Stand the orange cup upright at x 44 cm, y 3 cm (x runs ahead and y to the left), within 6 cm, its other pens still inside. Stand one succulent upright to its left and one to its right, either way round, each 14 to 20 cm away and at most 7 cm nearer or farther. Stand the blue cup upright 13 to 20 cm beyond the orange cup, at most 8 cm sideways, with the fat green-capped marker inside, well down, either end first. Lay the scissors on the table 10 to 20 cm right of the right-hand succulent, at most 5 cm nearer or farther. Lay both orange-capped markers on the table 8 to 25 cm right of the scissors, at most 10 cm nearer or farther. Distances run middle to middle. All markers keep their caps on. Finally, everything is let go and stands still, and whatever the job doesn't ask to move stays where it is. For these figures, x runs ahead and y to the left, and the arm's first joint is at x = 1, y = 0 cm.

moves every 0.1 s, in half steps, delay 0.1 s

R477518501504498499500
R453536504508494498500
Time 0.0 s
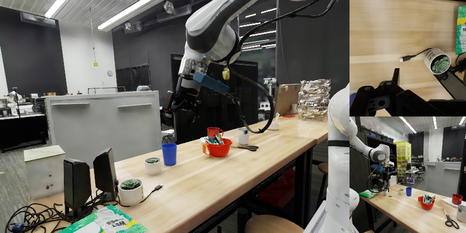C508 R499533391472596491429473436088e611436330

R431554506511492497500
R416564506513490496500
R409566511515490495500
R403564512515490495500
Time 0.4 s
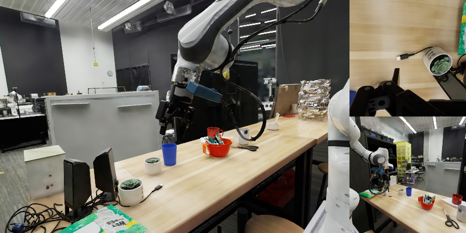C508 R493540391473596495431477432088e604435334

R424544512510494497500
R424542512510494497500
R421544513511494497500
R412550514514494498500
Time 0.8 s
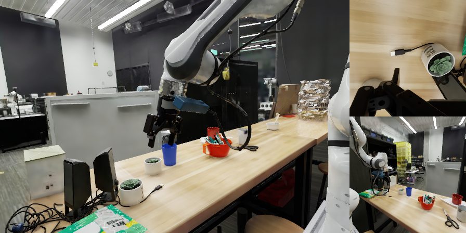C508 R482549392476597500434483427088e592435342

R405556512514492498500
R402562513514492498500
R401562517512492498500
R401564517512494498500
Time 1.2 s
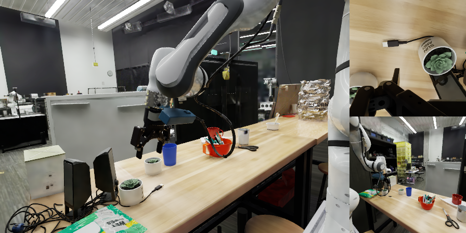C508 R472556392477597505437490423088e582437348

R401562517512494498500
R407556516510494499500
R419544510508496500500
R431538508506496500500
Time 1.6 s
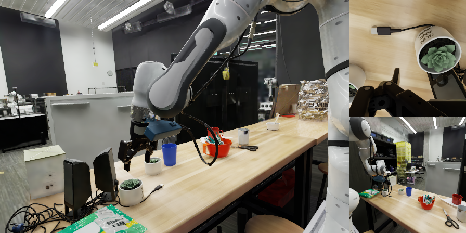C508 R462565393479597510440496420088e570441357

R445534510507498502500
R453530512507498502500
R462526512507498502500
R466522510
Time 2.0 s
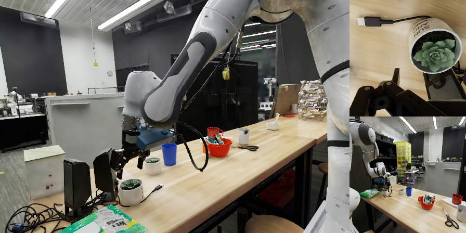C508 R455571393480597512442498419088e563445361

R467518510
R469514509
R471514509
R471514509505500503500
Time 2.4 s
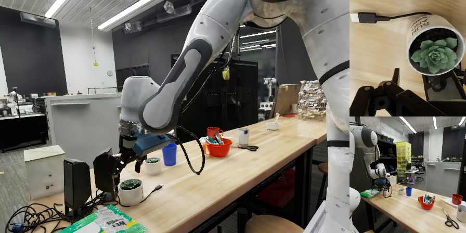C508 R453574394480597513442499418088e560447363

R475510507
R477506507
R481502508
R484498509
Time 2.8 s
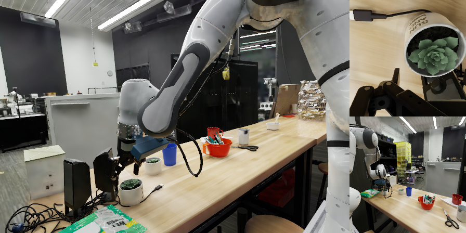C508 R452576394480597513443499418088e559448363

R486496508
R486496508
R487498506
R490500503
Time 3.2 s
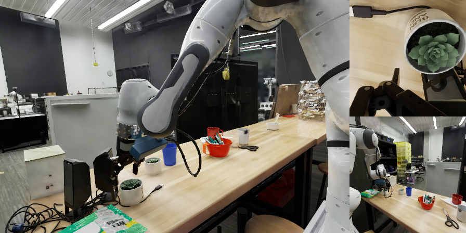C508 R451576394479597514443500418088e558448363

R494502502
hold
hold
hold
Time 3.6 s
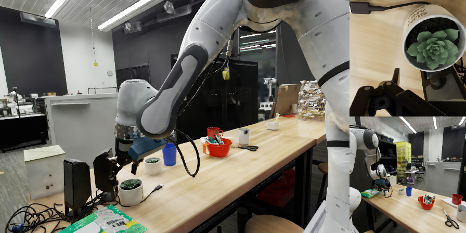C508 R450576395479597515442500418088e557449363

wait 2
R503520497
R505542496
R517546487
R529544479
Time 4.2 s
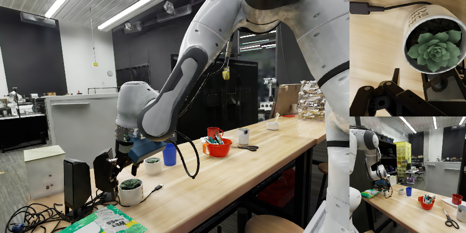C508 R450578395479596515443500418088e556450364

R538528472
R543512470
R541502475
R540494480
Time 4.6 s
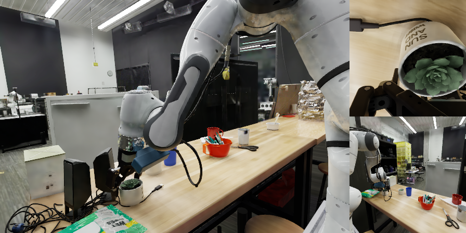C508 R452584392479597514443500418088e555451364

R536488487
R534484490
R531484491
R529484491
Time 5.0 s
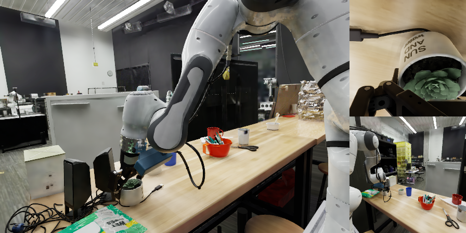C508 R454585390479597514443499418088e555450363

R527486492
R525486493
R523488493502500499460
R524488495502500499460
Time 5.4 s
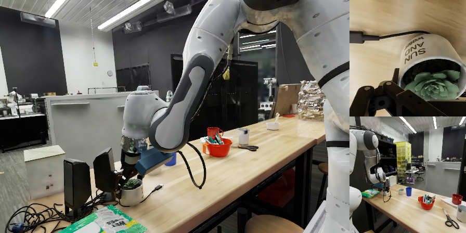C508 R455584390479597514443499418086e556450363

R522488496502500499460
R519488494500500500460
R513488496500500500460
R506488498500500500460
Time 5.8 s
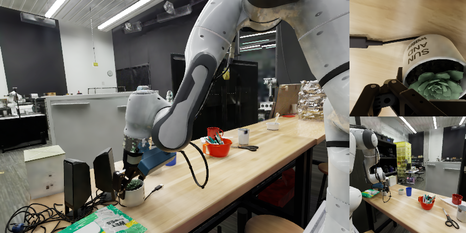C508 R457584389479597515443500418079e557449362

R500492500
R496496501
hold
R496502501
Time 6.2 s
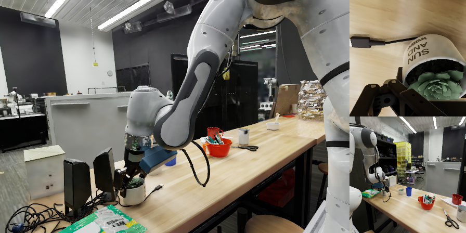C508 R458583389479597515443500418079e559447361

R516472512
R534442523
R560436538499502498490
R583440546
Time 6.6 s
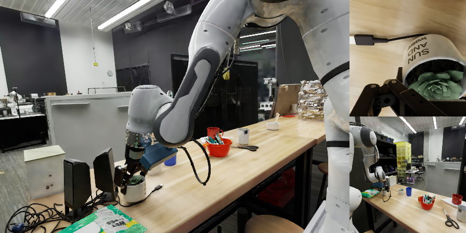C508 R460578392478596515442499419079e562445360

R597454546
R583470532
R580476528
R578478531499498498490
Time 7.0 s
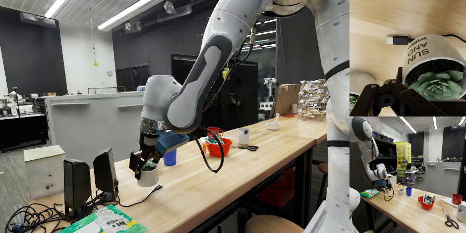C508 R470573399478596516440500420079e571441358

R584476535
R568478532
R571478535
R572480537500498500490
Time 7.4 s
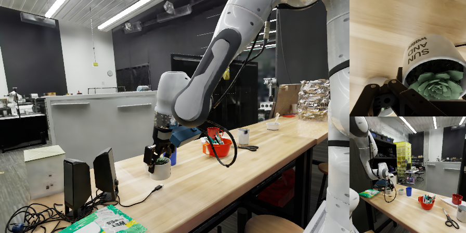C508 R481570404480597515440500420079e577438355

R580482545
R566484539
R569486542
R571488541502498501490
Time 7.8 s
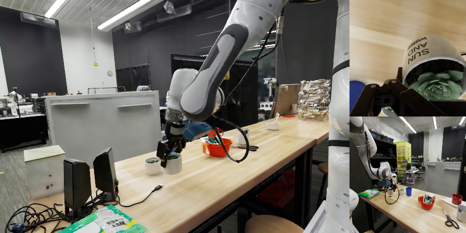C508 R493568410480597515439500421079e584436352

R579490547
R566492539
R567492542502498501490
R570492544
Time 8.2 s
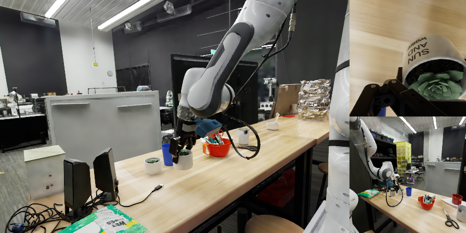C508 R503568416481597515438500421079e588436350

R576494550501498502490
R563494544
R566496545
R568496544502498501490
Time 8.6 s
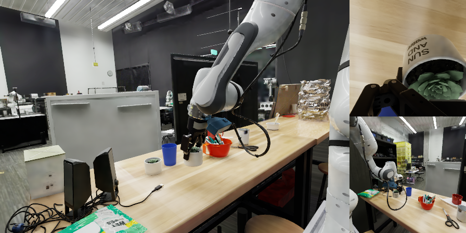C508 R513568422481597515438500422079e592435349

R576498550
R561498542
R564500546502498501490
R566504547
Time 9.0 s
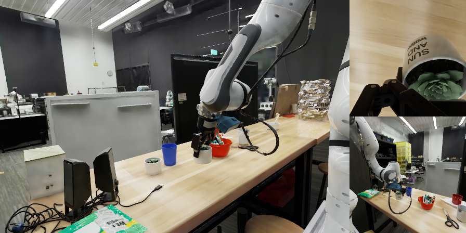C508 R523568428481597515437500422079e594435349

R574506553503500503490
R562504546
R564508547
R567510549
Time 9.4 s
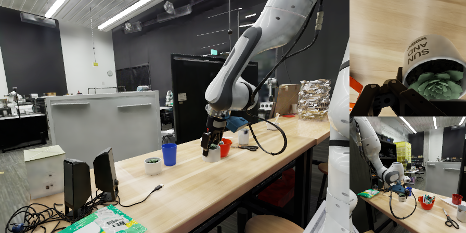C508 R534570434481597515436499423079e597435350

R575514555
R561514549
R562520552504498499490
R557524552
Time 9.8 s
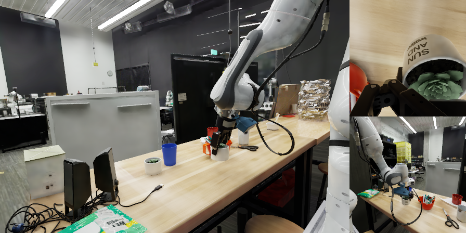C508 R544571439479597515436498424079e598435352

R558528554
R552528555
R536522550
R520526544505498496490
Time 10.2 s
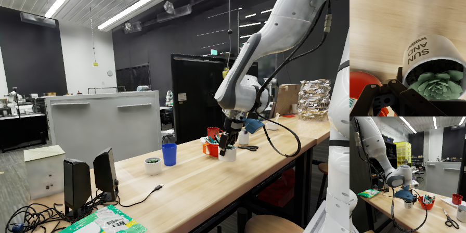C508 R554574443479597515435498424079e598435354

R508530539505498496490
R502532535505498496490
R502532535505496496490
R505528536505496494490
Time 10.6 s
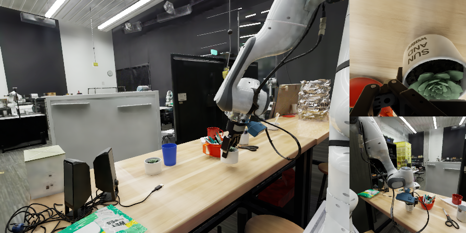C508 R555578444478596515435497424079e595436357

R505526538505496494490
R505524538505498494490
R505524536505498496490
R504520534505496496490
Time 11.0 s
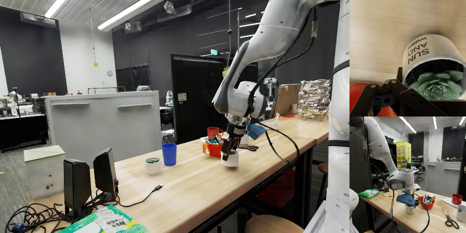C508 R556581444479597515435497424079e592437360

R503514532505496496490
R502508533505496494490
R499506532505496496490
R498504530505498496490
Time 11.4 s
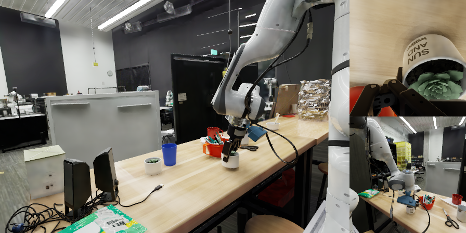C508 R557582445479597515435497424079e590437362

R498504528505498496490
R499504525505498496490
R501506516
R501504510
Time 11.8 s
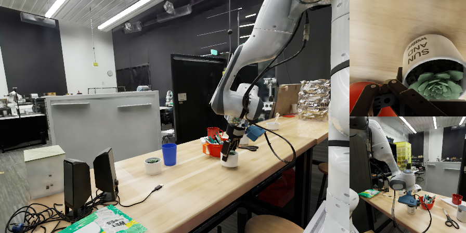C508 R556582448480597517436500424079e588438363

R501502504
hold
R501496498
R501496496
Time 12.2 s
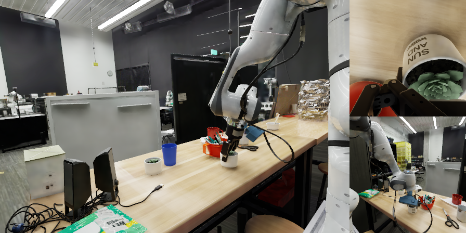C508 R556583449481597517436500423079e587438364

R499496496
R499496496
R499496496
R499496496
R499496496
R499496496
R499496496
R499496496
R499498496
R500500494
R500500494
R501502496
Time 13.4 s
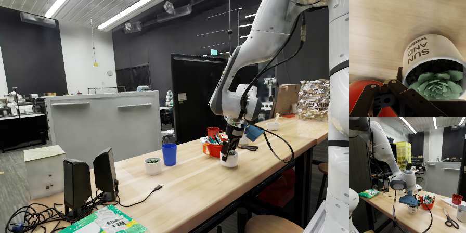C508 R556583449480596517435500424079e587438364

hold
hold
hold
hold
R500500500500500500514
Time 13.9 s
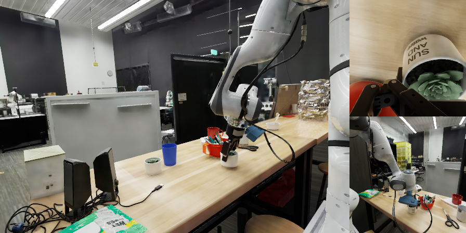C508 R556583448480597517436500423079e588438363

R500500500500500500509
R500500500500500500509
hold
hold
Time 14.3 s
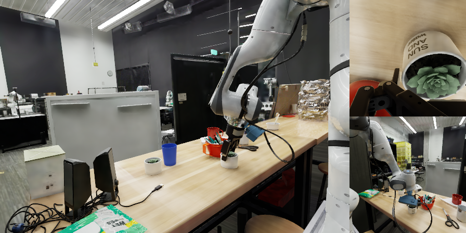C508 R556582449480596517436500423088e588438363

R501504498
R501504498
R501504498
R502504499
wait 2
R500466500
R500428500
R518402518501500502500
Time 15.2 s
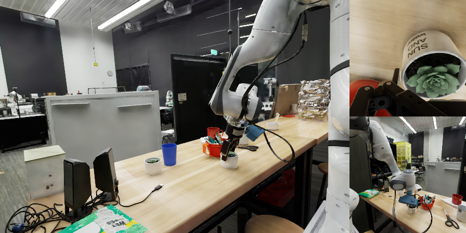C508 R556581449481597517437502423088e591437361

R538388530502500508500
R563414544503498511500
R575444555503498510500
R575472563502494508500
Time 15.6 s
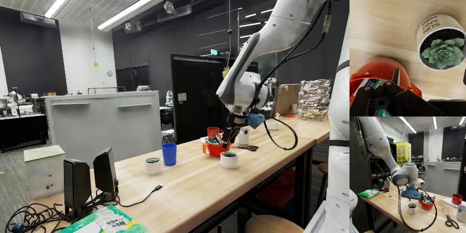C508 R560568455478595521437502422088e599436356

R553490551499494504500
R546498557499494504500
R545502566501494502500
R553506578501494502500
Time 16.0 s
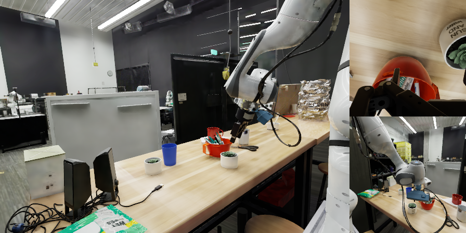C508 R571565462473593523439502421088e601436357

R543508566
R547508572500494500500
R550508575501492502500
R559508585502492501500
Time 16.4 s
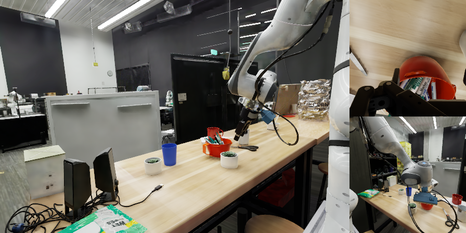C508 R577565469471592524440502420088e598437361

R550506570500494500500
R555508573500494500500
R558510576501494502500
R567512584503494503500
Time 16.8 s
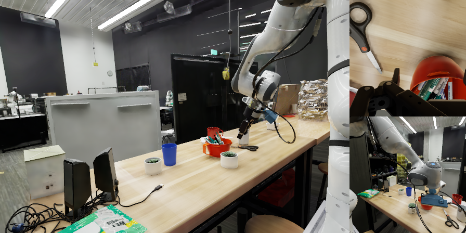C508 R583565478468591526442503419088e593439367

R557512571
R559516572501494502500
R555518573501494502500
R557520577501494502500
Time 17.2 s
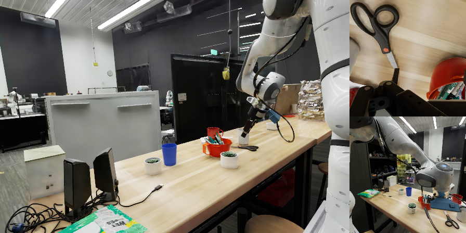C508 R591566486466590528443504418088e589442375

R552520570501494502500
R541528561501494502500
R528534552499494502500
R520534544
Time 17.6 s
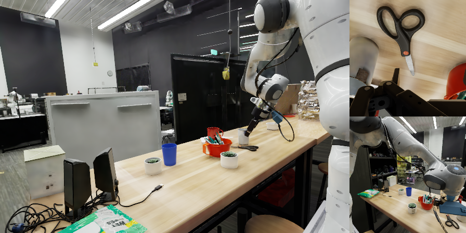C508 R599568495464589529445505417088e587447383

R516532539
R515528535
R512524532499496502500
R512522528
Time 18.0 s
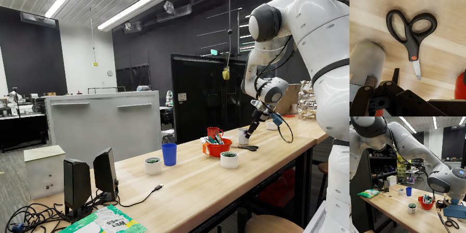C508 R600571498464589529445505416088e586450388

R512520528
R512520526
R511516522
R508512519
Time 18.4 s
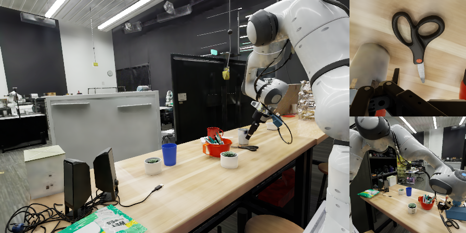C508 R602573500464589529446505416088e585452390

R505510515
R504508513
R503506511
R503506511
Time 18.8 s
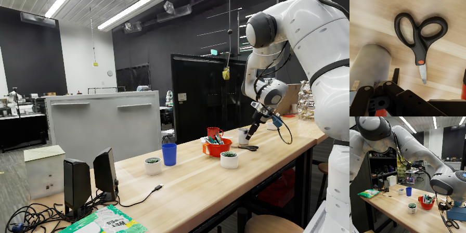C508 R602573500464589529446505416088e585453391

R505506511
R502506508
R501504504
hold
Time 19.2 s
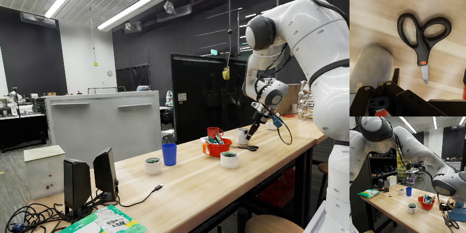C508 R603574502462588528447504416088e585454393

hold
hold
hold
hold
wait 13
